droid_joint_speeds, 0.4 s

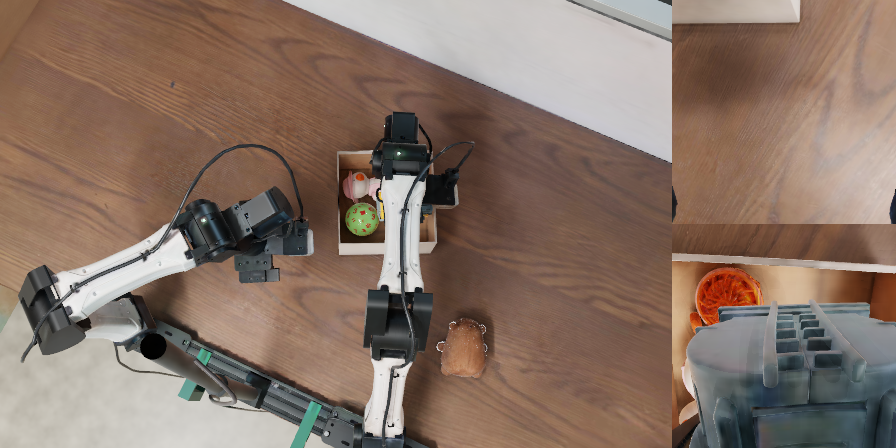R joints 21 127 119 -81 7 85, 410 -112 133, 6 -10 -99, -89 -45 -1, 62. L joints -39 79 72 -64 1 26, 233 63 194, 26 -21 -94, -88 -45 -14, 90. Camera 24 -155 1428, 22 10 -97, 42 -91 0

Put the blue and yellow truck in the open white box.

[-0.02, 0.20, -0.21, 0.18, 0.00, -0.04, 0.40, 0.00, 0.00, 0.00, 0.00, 0.00, 0.00, 0.00]
